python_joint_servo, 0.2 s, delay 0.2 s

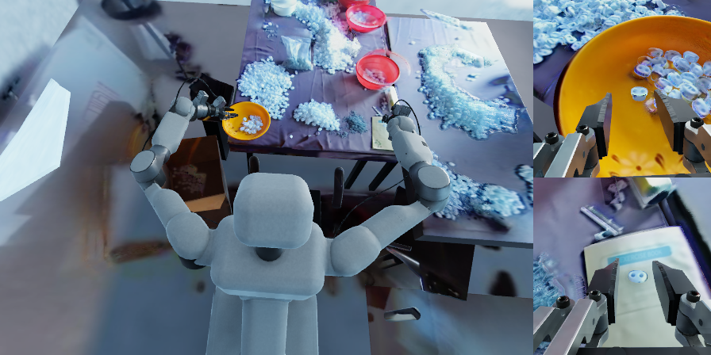R joints 34 36 -89 55 119 -22 15, 763 -555 85, 69 -21 -69, -30 -96 0, 30. L joints -12 -50 48 -46 -53 15 50, 751 217 75, 48 -63 -62, -80 -60 -1, 35. Camera -180 2 1174, 46 2 -89, 7 -100 1
right.servo_j([0.594, 0.634, -1.551, 0.965, 2.070, -0.380, 0.268])
right.gripper.move(0.030)
left.servo_j([-0.210, -0.870, 0.845, -0.803, -0.930, 0.267, 0.878])
left.gripper.move(0.035)

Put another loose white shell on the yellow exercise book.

right.servo_j([0.524, 0.887, -1.541, 0.854, 1.873, -0.291, -0.067])
right.gripper.move(0.031)
